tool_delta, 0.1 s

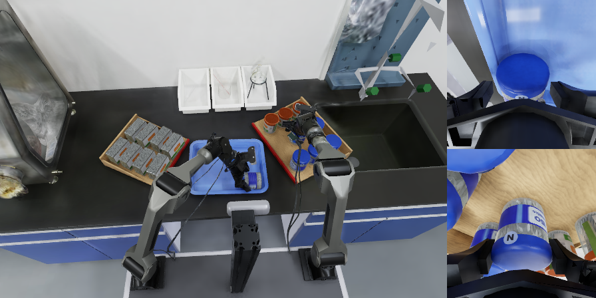R 326 947 722, 16 86 48, -95 1 31, 70. L 84 973 501, 50 85 -16, 0 19 98, 84. Camera 1032, -1 83 55, 100 1 0

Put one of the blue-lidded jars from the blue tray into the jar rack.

R502496504500500501487 L503502510499500500501
